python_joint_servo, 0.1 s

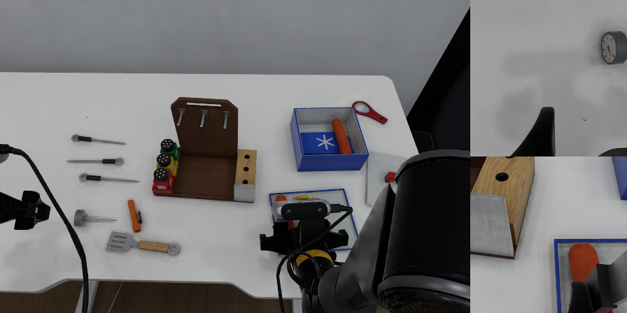R joints 68 122 -24 62 -59 3, 251 -116 77, 82 5 -57, 8 -100 1, 43. L joints 17 68 -24 -10 30 26, 216 347 158, 34 -1 -94, -1 -100 1, 80. Camera 9 -10 634, 56 1 -83, 2 -100 0
right.servo_j([1.190, 2.128, -0.425, 1.089, -1.025, 0.045])
right.gripper.move(0.043)
left.servo_j([0.294, 1.187, -0.427, -0.182, 0.531, 0.453])
left.gripper.move(0.080)

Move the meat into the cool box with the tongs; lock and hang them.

right.servo_j([1.184, 2.128, -0.436, 1.080, -1.027, 0.051])
right.gripper.move(0.041)
